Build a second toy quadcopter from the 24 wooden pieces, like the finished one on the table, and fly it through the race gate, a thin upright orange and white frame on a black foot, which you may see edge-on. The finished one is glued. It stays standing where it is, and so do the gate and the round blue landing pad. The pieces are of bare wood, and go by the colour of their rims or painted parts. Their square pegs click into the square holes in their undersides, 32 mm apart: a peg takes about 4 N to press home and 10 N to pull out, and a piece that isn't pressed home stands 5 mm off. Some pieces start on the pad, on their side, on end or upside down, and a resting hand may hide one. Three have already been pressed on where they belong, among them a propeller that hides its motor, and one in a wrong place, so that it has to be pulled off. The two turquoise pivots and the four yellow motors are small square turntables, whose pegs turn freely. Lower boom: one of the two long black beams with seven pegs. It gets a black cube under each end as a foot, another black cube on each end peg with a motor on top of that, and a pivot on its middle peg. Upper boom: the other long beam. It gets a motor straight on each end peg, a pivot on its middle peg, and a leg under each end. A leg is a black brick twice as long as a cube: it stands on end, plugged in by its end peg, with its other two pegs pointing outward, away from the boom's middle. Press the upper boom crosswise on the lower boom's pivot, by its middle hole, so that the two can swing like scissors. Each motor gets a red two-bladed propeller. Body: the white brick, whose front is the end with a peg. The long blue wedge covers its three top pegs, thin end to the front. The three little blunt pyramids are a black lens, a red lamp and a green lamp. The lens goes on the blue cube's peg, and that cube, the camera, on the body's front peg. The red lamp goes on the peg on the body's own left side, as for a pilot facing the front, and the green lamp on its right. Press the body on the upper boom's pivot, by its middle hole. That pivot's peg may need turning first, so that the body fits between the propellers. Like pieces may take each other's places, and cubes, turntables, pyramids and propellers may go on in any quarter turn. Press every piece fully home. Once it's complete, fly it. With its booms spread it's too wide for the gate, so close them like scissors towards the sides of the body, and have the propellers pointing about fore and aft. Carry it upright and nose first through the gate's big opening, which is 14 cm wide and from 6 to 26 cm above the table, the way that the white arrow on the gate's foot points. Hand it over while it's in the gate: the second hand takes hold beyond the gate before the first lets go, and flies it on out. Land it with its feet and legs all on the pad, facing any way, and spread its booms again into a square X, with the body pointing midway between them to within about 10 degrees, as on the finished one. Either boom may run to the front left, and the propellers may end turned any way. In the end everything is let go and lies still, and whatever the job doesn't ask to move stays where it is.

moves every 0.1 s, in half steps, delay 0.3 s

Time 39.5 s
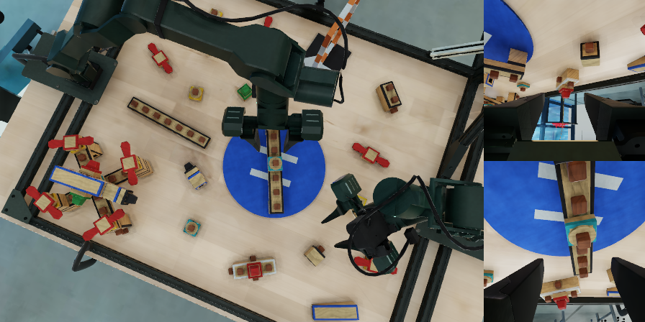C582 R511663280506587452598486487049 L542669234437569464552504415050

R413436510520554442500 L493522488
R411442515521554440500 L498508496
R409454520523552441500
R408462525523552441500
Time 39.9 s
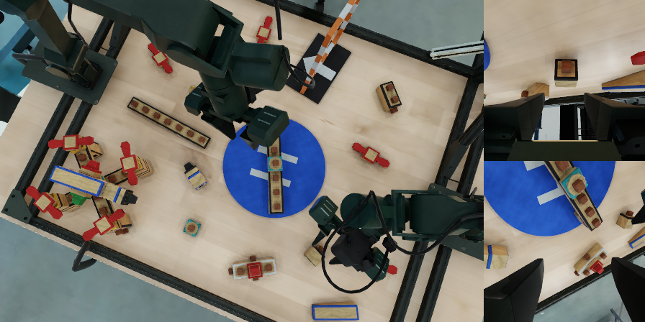C582 R496645280523586453572453449049 L541679225448570452568500427050

R410478528525550440500
R413488529527548439500
R419498533529544438500
R423510534530542440500
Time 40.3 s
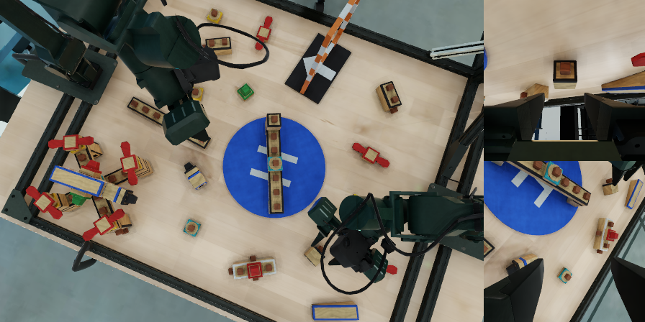C582 R479635285540579454525442423049 L541680225448570451568500427050

R432522534530540440500
R437530532531538440500
R449540529531532444500
R457546526531528448500
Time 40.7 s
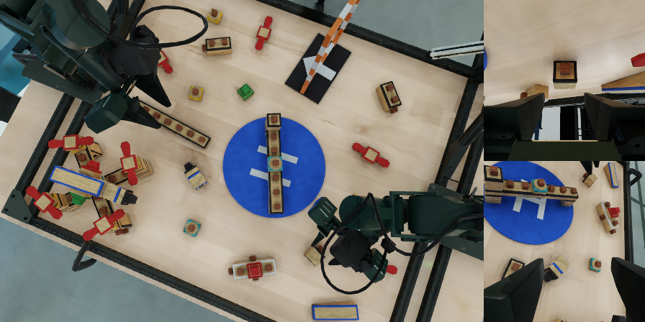C582 R463635291557567452476457413049 L541680225448570451568500427050

R473540518523520460500
R483532511516514472500
R493516505509506485500
R497506503
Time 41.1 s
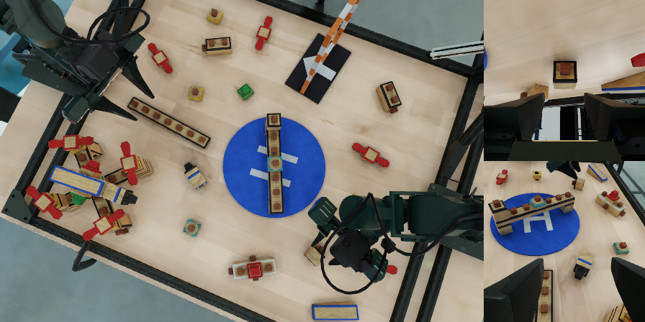C582 R454642297568553449446490416049 L541680225448570451568500427050

hold
hold
hold
hold
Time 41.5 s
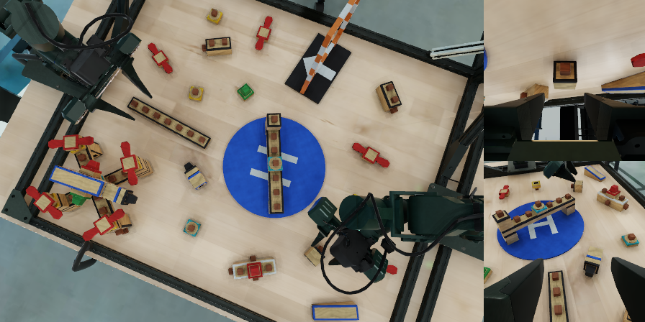C582 R453645298571548449442500419049 L541680225448570451568500427050

L494510496
L490520491
L487526488
L483530485
L487526488500500500492
